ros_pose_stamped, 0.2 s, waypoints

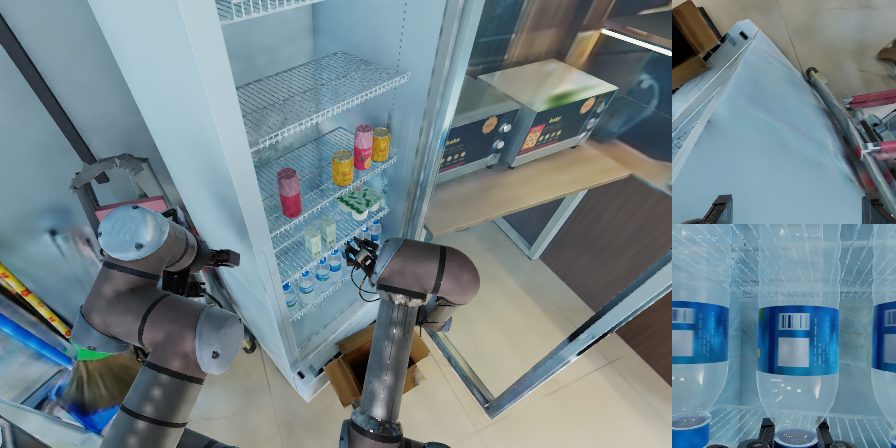R 697 -66 760, 84 54 0, -54 84 0, 30. L 373 268 1071, 48 1 -88, 2 100 2, 87. Camera -71 -9 1666, 68 -1 -73, -2 -100 -1
right_pose: {position: {x: 0.6968, y: -0.0659, z: 0.7597}, orientation: {x: -0.199, y: 0.679, z: 0.196, w: 0.679}}
right_gripper: {position: 0.0299}
left_pose: {position: {x: 0.3734, y: 0.2681, z: 1.0715}, orientation: {x: 0.012, y: 0.968, z: 0.008, w: 0.249}}
left_gripper: {position: 0.0872}

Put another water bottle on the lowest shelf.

right_pose: {position: {x: 0.6974, y: -0.0653, z: 0.7582}, orientation: {x: -0.198, y: 0.679, z: 0.198, w: 0.678}}
right_gripper: {position: 0.0012}
